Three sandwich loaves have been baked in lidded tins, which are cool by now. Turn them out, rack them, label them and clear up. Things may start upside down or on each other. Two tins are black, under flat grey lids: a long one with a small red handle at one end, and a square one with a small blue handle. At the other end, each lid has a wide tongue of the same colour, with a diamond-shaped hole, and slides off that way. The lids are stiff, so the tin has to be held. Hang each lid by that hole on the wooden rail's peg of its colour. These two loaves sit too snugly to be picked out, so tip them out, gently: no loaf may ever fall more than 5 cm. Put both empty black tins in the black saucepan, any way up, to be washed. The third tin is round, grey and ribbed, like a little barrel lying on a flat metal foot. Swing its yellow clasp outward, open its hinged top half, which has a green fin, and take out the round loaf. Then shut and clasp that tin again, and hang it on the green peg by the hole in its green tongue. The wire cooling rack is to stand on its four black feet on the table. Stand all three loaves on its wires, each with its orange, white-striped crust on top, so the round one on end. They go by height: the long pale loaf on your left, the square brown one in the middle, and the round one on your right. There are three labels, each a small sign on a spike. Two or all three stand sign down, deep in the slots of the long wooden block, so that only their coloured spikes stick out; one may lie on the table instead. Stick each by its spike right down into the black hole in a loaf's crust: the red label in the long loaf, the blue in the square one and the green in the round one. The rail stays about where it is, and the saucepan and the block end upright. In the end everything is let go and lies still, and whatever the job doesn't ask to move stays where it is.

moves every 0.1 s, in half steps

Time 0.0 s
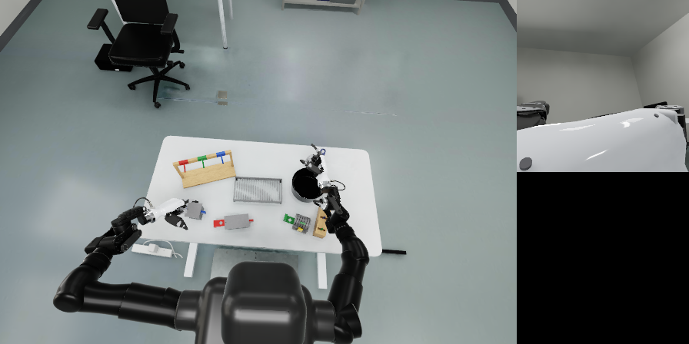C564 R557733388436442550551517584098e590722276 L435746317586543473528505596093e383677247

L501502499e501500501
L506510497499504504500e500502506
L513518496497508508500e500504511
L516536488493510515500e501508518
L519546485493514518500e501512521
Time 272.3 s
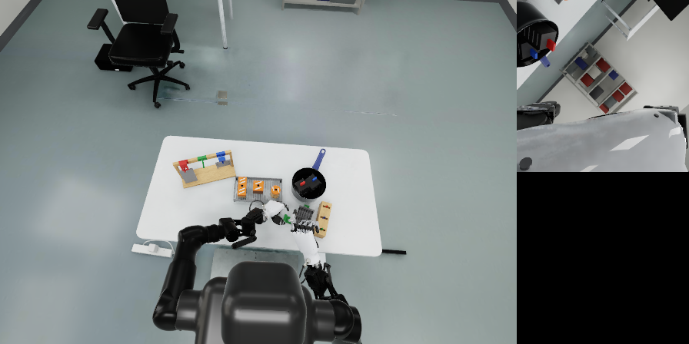C564 R545718311494527596430430515082e582747200 L538789328576559472535500594058e441726290

L499512499
L499510499
L500510500
L499510501
L499510499
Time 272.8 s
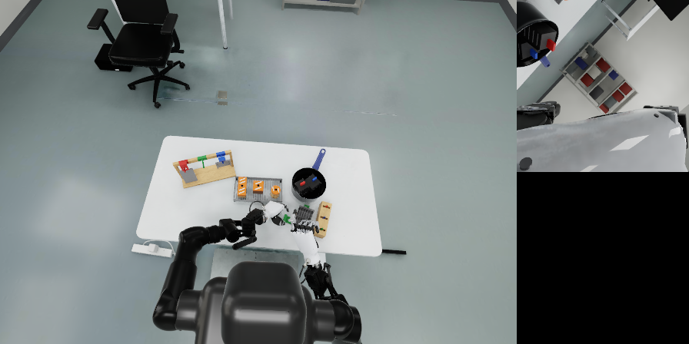C564 R545718311494527596430430515082e582747200 L538791328576559472535500594058e442727290

L499512499500498500500
L500512500e506496503
L500508500e504494504
L501500504
L500504503
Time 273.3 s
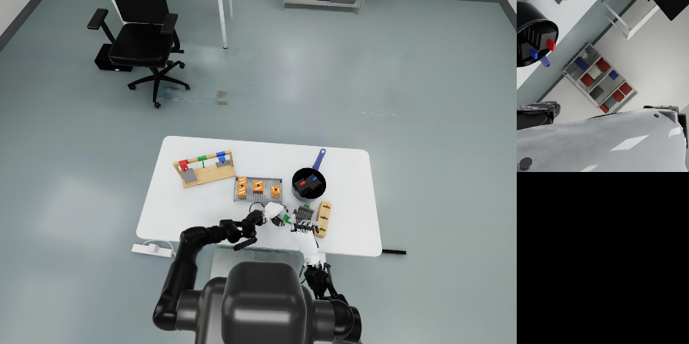C564 R545718311494527596430430515082e582747200 L538793328576559472534500594058e442727290

L499508501
L499510501
L500508500
L500506500500500500460
L500502500500500500460
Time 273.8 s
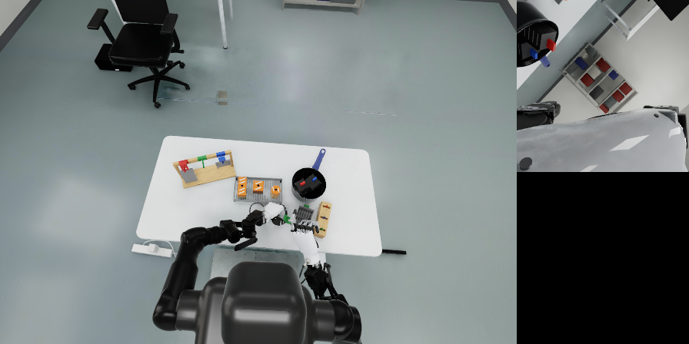C564 R545718311494527596430430515082e582747200 L538795328576559472534500594032e443728289

L499502501500498500473
L497502500499498501473
L497502500499500501473
hold
hold
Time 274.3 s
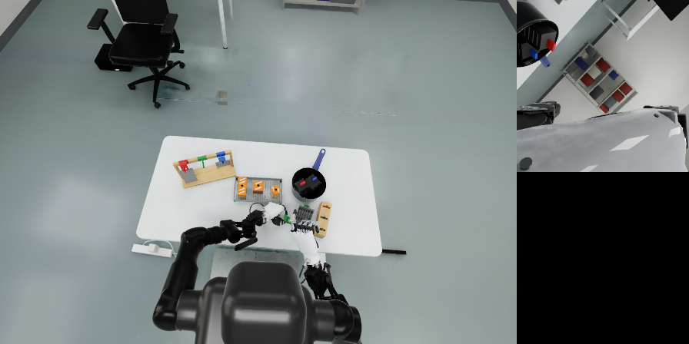C564 R545718311494527596430430515082e582747200 L538794328576559472534500594032e443728289

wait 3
L499486501
L499468501
L500456503
L503452503
L503448503
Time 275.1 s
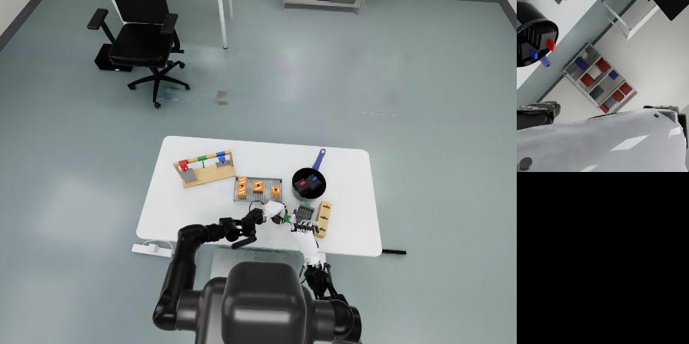C564 R545718311494527596430430515082e582747200 L537788327575559472534502594032e441725291

L503442503
L501462504
L501484504
L503494500
L503494500
L503494500
L503494500
L504494499
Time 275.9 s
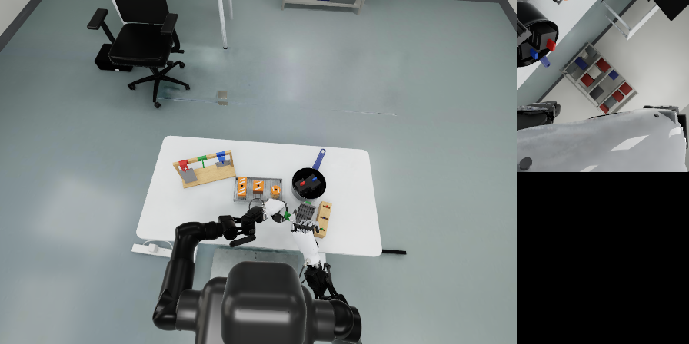C564 R545718311494527596430430515082e582747200 L537782328575559472534501594032e439721293

L504494499
L501496501
L501496501
L504496501
L504496501
L503496500
L503496500
L503496500
L503496500
L503496500
L503496500
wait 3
R500496503505500485500 L501494501
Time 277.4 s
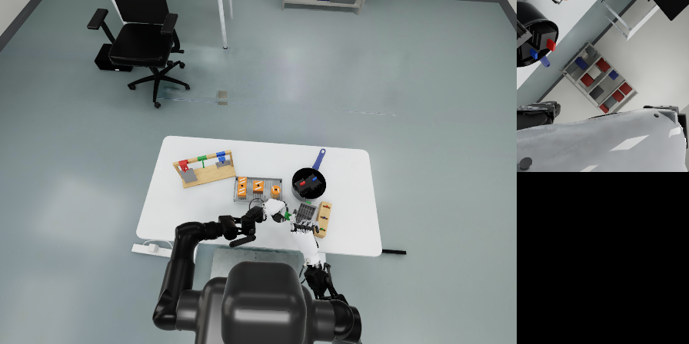C564 R545718311495526596429431515082e583747200 L538781328576559472534501594032e439721293

R501492504510502471500 L500492503
R501490504515504464500 L496490504499502501490
R500492506515502464500 L493490504
R501492507513502465500 L493488507499502499490
R501492507515504464500 L493490507
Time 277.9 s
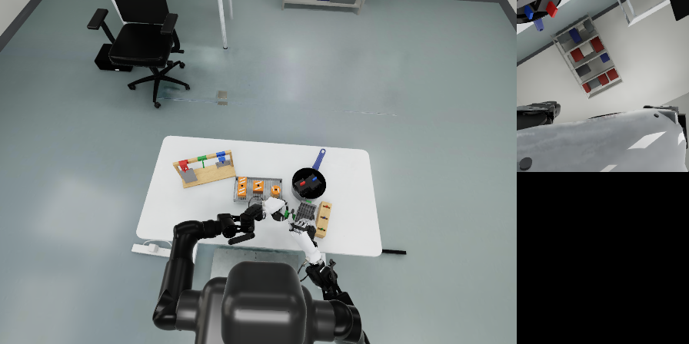C564 R545716312504514599411455510082e588746204 L537778329576558470535502594032e438719294

R501490507516504465500 L491492508497502500490e496478510
R501490507516504465500 L493492507e498476510
R501490507516504465500 L493486515499502499490
R501492507516504465500 L493490513
R503492509518504466500 L490492513497500500490
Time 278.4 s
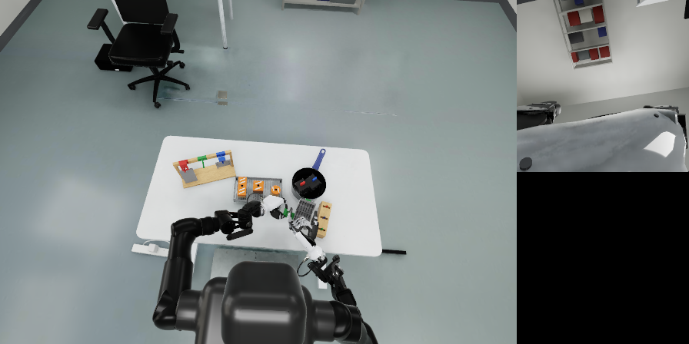C564 R545714314510496599402485509082e593744208 L536776330576557467537504593032e436716295

R503492509518504466500 L490492510
R503494509519504465500 L491492511497502500490
R503494509519504465500 L491492508
R503496509518504466500 L491490511499502499490
R503494509519504468500 L491492511
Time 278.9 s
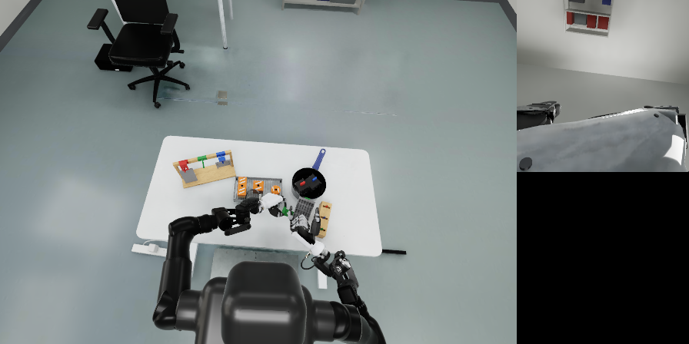C564 R545713316509477597402514513082e599742213 L534773331575555464540506592032e435714296

R504496510520504466500 L491492511497500500490
R503496511520504466500 L490492510497502500490e496484504
R504498513522504468500 L490490510e496482504
R504498510522504468500 L490490513499500499490
R504500510519504468500 L491490508497502500490
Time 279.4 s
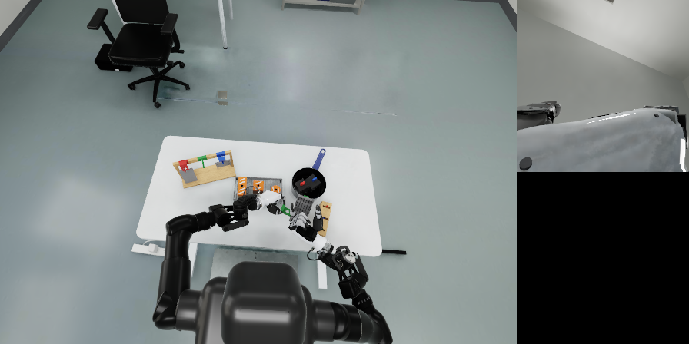C564 R545713318502457590411540521082e603739218 L533771333575553461541508591032e434711296

R504498510520504469500 L491492508
R505500511522504468500e528472520 L493490510499500499490
R505502511522504468500e531468520 L493490510497502497490
R504504510520502466500 L490490510
R504504510520502466500 L490490510497500500490
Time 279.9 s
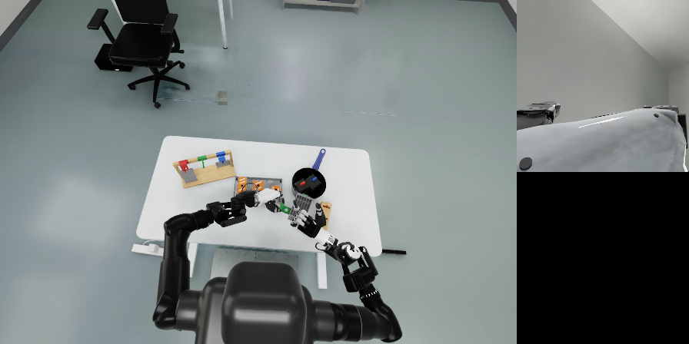C564 R546713321490441580426559534082e609733222 L531769334575552459543509590032e432710297

R505504509522502468500 L491490508
R507506510522500468500 L491490508497502500490
R505508511520500469500e526462522 L491490508
R505506511520502469500e526458522 L491490511
R508508511522502465500 L491490508499500499490
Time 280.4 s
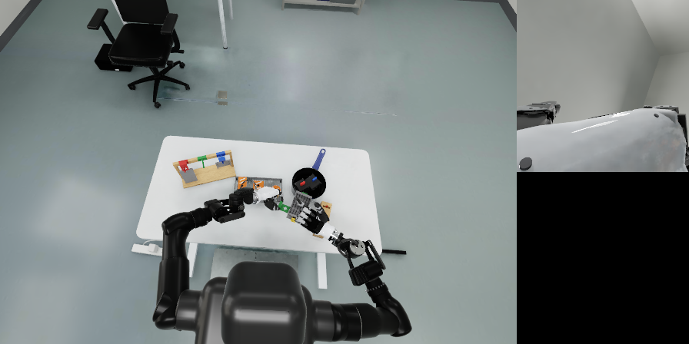C564 R548715323471431567446569548082e614726227 L530766335575551457544511589032e431708297

R510508510522500468500 L491490508497502497490
R510510510522500468500 L491490508
R508510511522500468500e518462519 L490490510497500500490
R510510513520500469500e519456520 L491490508
R512510513520500466500 L491490508497500500490
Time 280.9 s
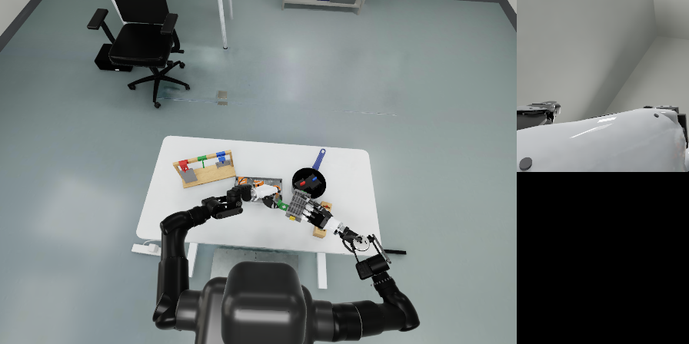C564 R550718326451431553467571562082e618719231 L528763337574549455546512588032e430707297

R512508513520498466500 L491490508
R512510513522498468500 L491490508499502499490
R512510513522498468500 L491488508
R512510513522498468500e510470516 L491490508497500500490
R512510513522498468500e508466517 L491490508
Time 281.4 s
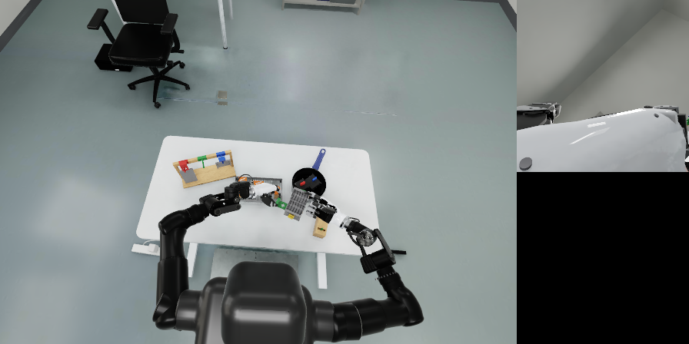C564 R553721329430440539486565575082e619714235 L526761338574547453547514587032e430705297

R514510512522496468500 L491490508497502500490
R512510513522496468500 L490488507
R512512513520496469500 L490488510499500499490
R512512513520494469500 L491490508
R511512514520494469500 L491490508496500499490
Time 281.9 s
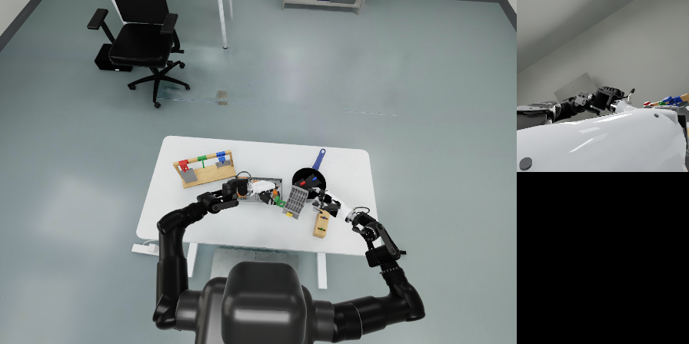C564 R556725332413458525500551586082e619711239 L525758339574546450549515586032e429704297

R508512514520494469500e501484516 L490490507
R507512513520492469500e501484516 L491490508499500499490
R508512511520490469500 L491490508499502499490
R507510513520490472500 L491490508
R501506507512494483500 L493492507
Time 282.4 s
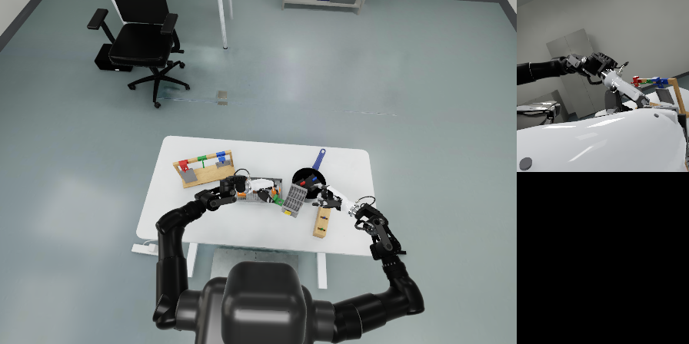C564 R558729334403480512504535594082e619709243 L523756340574544449550516585032e429703297

R500506506510494485500 L494494506497500500490
R500514506513492479500 L494492503
R500508508512494483500 L496492504
R500508506510492485500 L496494504499500499490
R500510506510492482500 L494496503
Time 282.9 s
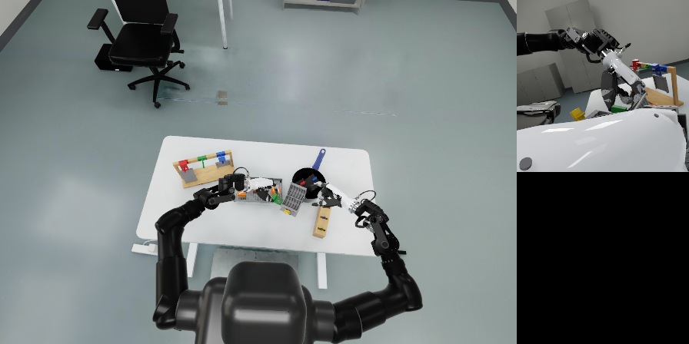C564 R559732336400497504503525597082e618709245 L522754341574543448550517585032e428702298

R498508507510492485500 L494494506497500500490
R497506503509494489500 L496496504
R499506504506494489500 L499494504
R497508503506494489500 L499496501
R499506504506494489500 L499496501499502499490
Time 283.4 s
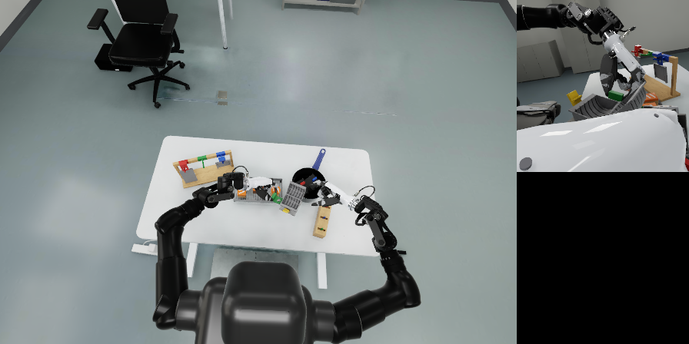C564 R559734337400509499501518598082e618709247 L521753341573543447551518584032e428701298

R497508503506494489500 L497496503
R499506504507494490500 L497496503
R497504503504496493500 L499496501
R497506503504496493500 L497496503
R499508501504494490500 L494496503
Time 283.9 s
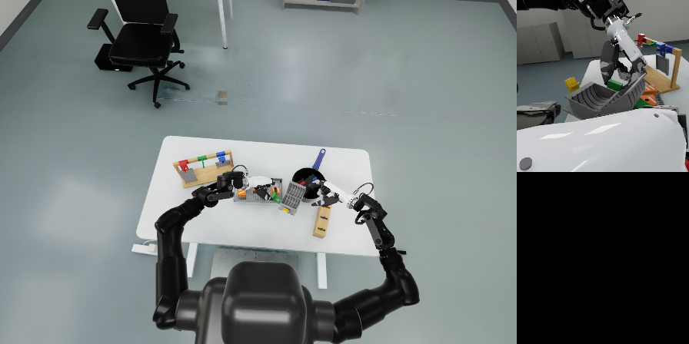C564 R559735338402517496498513599082e617709249 L521752341573542446551518584032e428701298

R499508501504494490500 L494496503499500499490
R499506504506494489500 L497496503
R499508504506494489500 L496496504
R499504504504494493500 L497496503
L497498503
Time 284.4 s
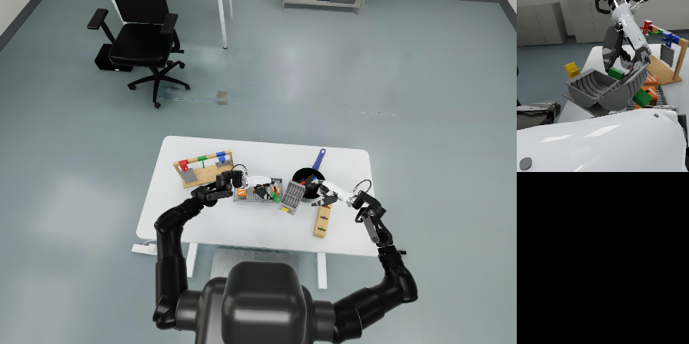C564 R559737339404527492494509599082e617709251 L520752342573542446552518584032e428701298

hold
hold
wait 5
R493508498
R487516498503498500500
R482520495
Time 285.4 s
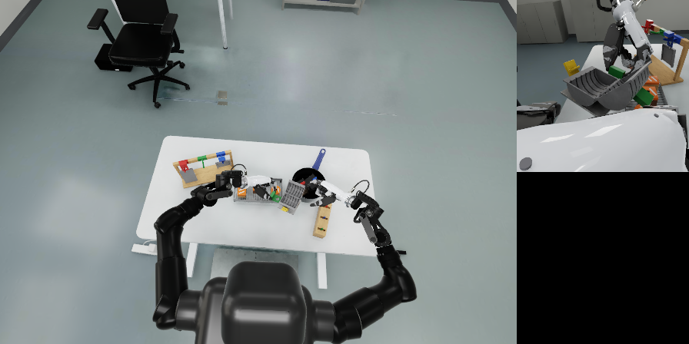C564 R558739339404527491493508599081e616710251 L520751342573541446551518584032e428701298

R479520493
R479510490
R482502487
R486488488
R492478491
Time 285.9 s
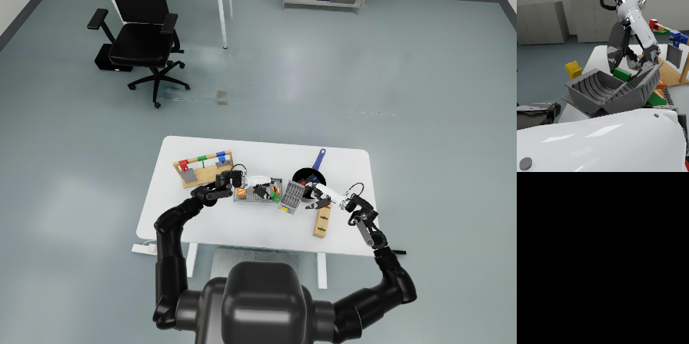C564 R553740336404526490492508599081e616711250 L520752342573541446551518584032e428701298

R493472493
R490472490
R489476488
R489478486
R488480481
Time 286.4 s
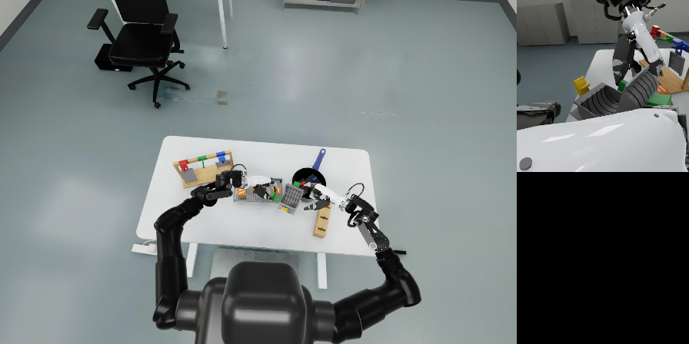C564 R551734333404526490492508599081e617708249 L520752342573541446551518584032e428701298

R488482481
R488486479
R489488477
R488494476
R488496476
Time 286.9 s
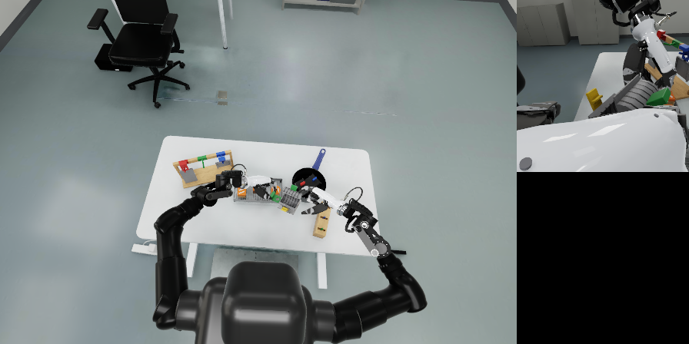C564 R546731327404526490492508599081e619705245 L520752342573541446551518584032e428701298

R489500474
R489504474
R489508474
R491508476
R492510477
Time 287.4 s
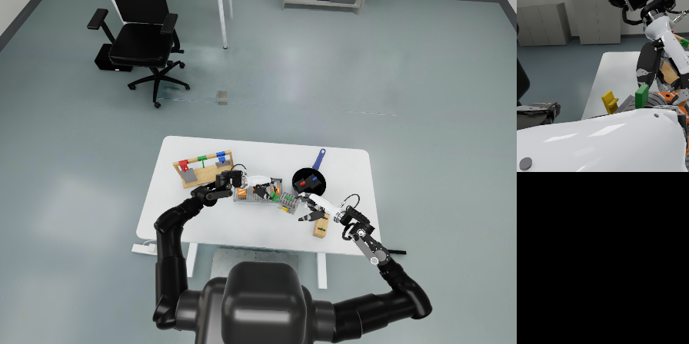C564 R543733321404526490492508599081e620704241 L520752342573541446551518584032e428701298

R492514477e505486485
R498506483e504484487
R500496489
R518478502
R535468511
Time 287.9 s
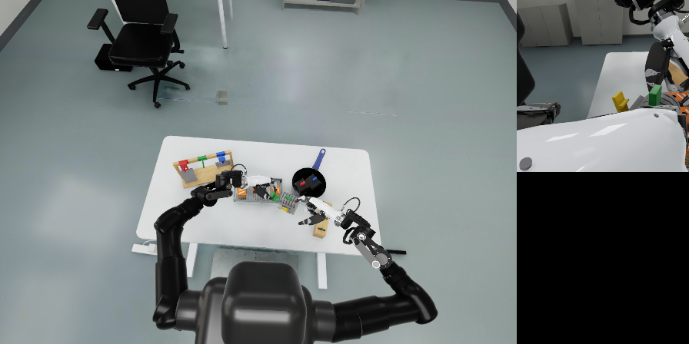C564 R544731318404526490492508599081e621701239 L520752342573541446551518584032e428701298

R529478513
R510492507
hold
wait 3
R504494496490506513500
R510490493480510522500
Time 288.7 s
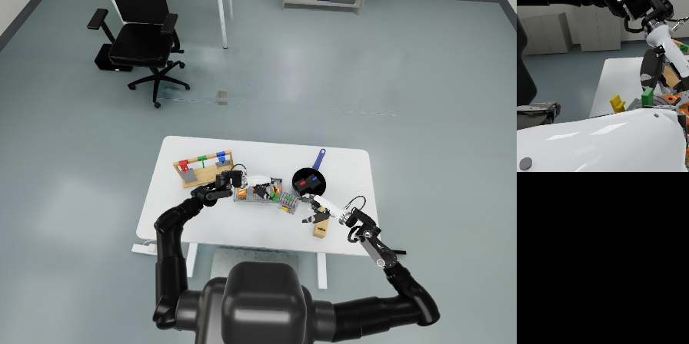C564 R547729319402519491494513599081e622699238 L520752342573541446551518584032e428701298

R513496493475514524500
R506498492474514525500
R503502492474514525500
R503502492475514524500
R503504492474514525500
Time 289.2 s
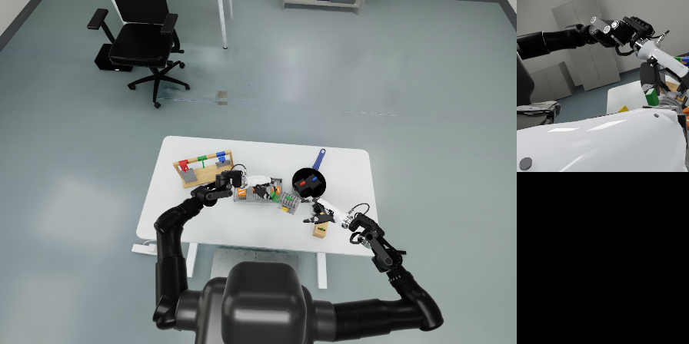C564 R547727317400494502500534594081e622697235 L520752342573541446551518584032e428701298

R500504489474512525500
R500506492473512523500
R500506492473512523500
R500506492474512525500
R500506492474514525500
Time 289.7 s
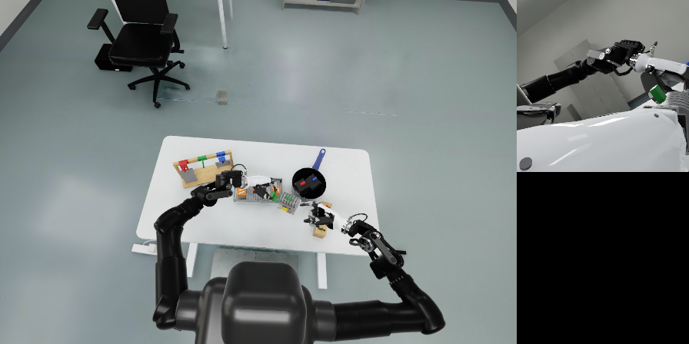C564 R547727315405473517499555583081e622697232 L520752342573541446551518584032e428701298

R499506493473514523500
R499506493473512523500
R499508493473510523500
R499508493471510525500
R497508491473512526500
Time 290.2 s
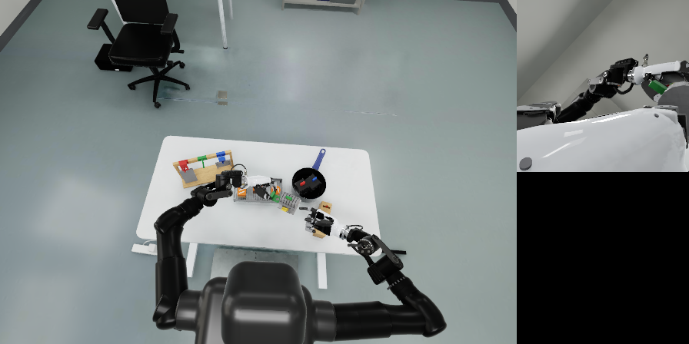C564 R547727314417458536492573568081e622697231 L520752342573541446551518584032e428701298

R497508491474512525500
R499510493471510525500
R497508494471510525500
R496510493471510525500
R496510493473510523500
